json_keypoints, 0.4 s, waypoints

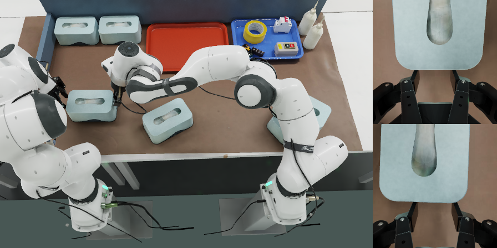R 367 304 68, -1 34 -94, 100 2 -1, 52. L 361 524 64, -2 -22 -98, -100 2 2, 52. Camera -292 11 1175, 43 -1 -90, -2 -100 0
{"right": {"points": [368.3, 262.7, 181.0, 331.0, 303.2, 68.5, 403.0, 304.3, 68.0]}, "left": {"points": [363.8, 549.9, 181.1, 325.5, 524.5, 64.6, 397.0, 523.0, 63.4]}}

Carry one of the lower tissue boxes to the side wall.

{"right": {"points": [345.8, 277.4, 169.8, 308.4, 323.0, 59.2, 380.7, 323.9, 58.8]}, "left": {"points": [359.5, 539.5, 157.8, 321.9, 508.6, 42.4, 393.8, 508.3, 41.5]}}
